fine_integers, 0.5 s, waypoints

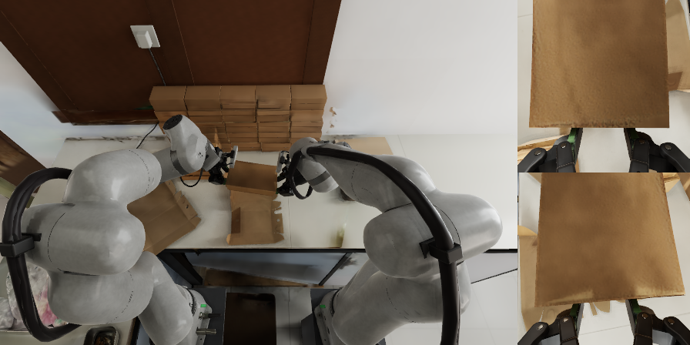R 433 -57 170, 9 63 -77, 99 -13 1, 52. L 459 145 196, 2 -36 -93, -99 10 -6, 51. Camera -110 -6 1099, 55 2 -84, 1 -100 -2
43282,-5700,17003,-19554,-17271,-7086,5194,45895,14531,19578,19209,-21502,4237,5098

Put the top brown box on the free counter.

38851,-17063,13628,-19403,-16978,-7722,5148,41532,298,14236,18387,-21550,4294,5068
